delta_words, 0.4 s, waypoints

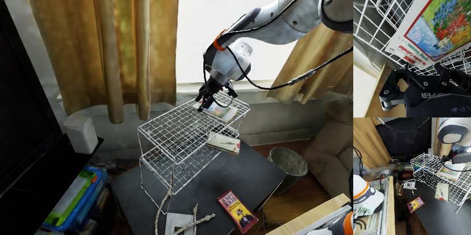R 140 482 721, -43 90 2, 5 4 -100, 84. Camera 868, 4 62 79, 100 -7 0

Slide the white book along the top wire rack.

R right 20 down 3 away 25 cw 6 tipright 1 close 1
